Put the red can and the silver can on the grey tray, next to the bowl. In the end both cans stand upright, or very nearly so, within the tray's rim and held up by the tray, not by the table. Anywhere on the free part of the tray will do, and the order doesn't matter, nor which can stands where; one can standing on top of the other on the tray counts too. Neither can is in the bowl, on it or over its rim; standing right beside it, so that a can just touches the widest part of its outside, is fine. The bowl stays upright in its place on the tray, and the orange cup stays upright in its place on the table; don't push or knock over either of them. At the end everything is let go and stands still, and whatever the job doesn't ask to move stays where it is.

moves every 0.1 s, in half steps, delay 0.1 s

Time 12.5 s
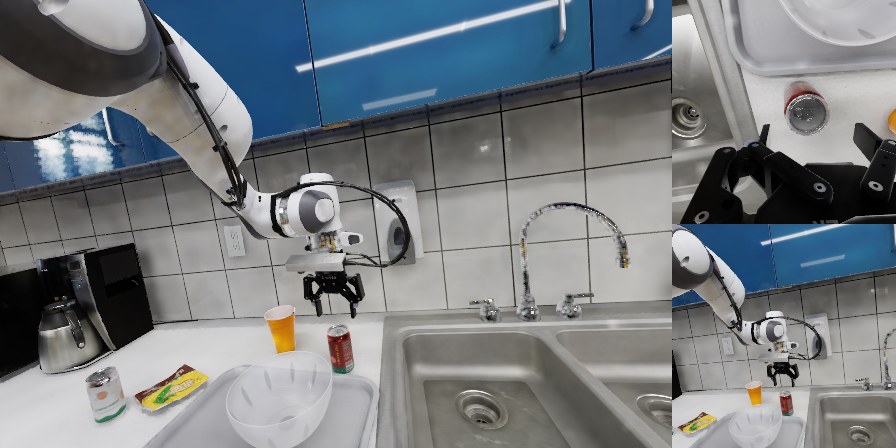C506 R490578406500600499407500537088e443464308

R502560499
R504552502
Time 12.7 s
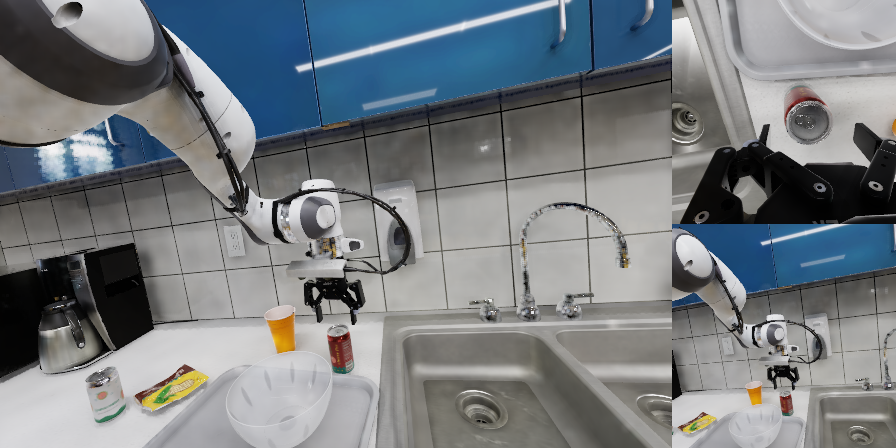C506 R490584406499600498407500538088e444466309

R502542503
R502528503
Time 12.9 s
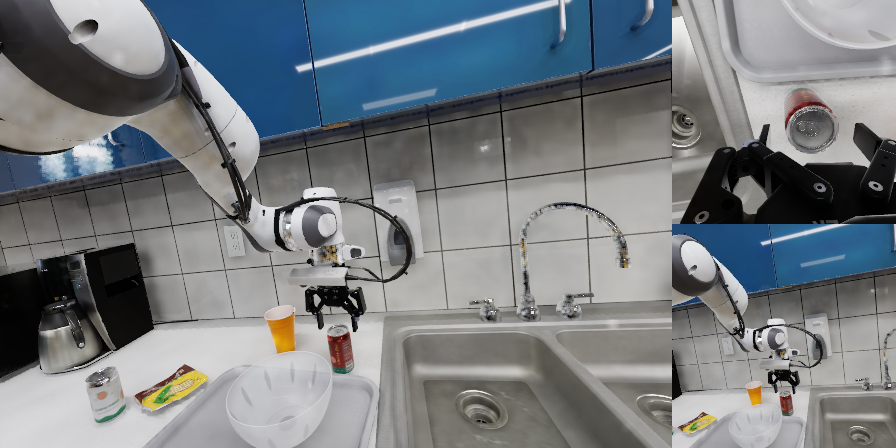C506 R490586406499600498407500538088e444467310

R501522502
R501520502
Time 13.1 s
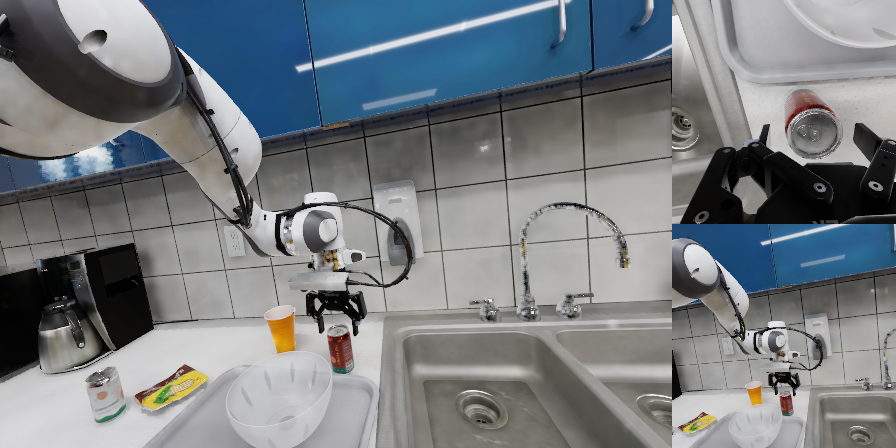C506 R490588406499600498407500538088e444468311

R501520502
R501522502
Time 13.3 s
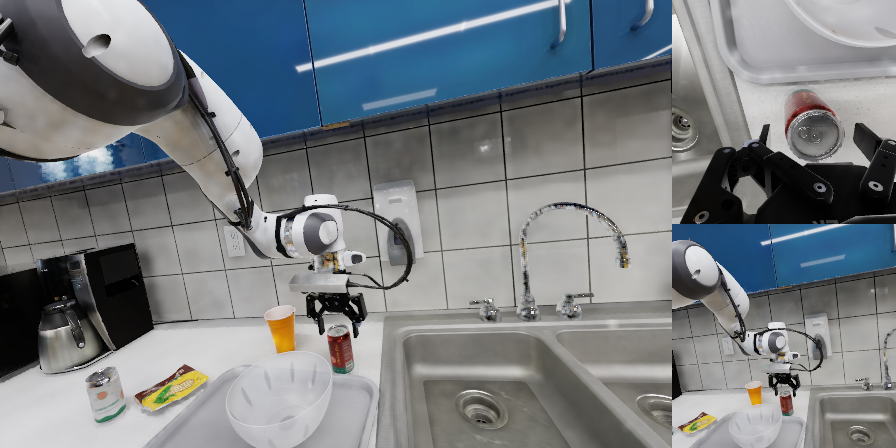C506 R490589406499600498407500538088e445468311

R501518502
R501514502
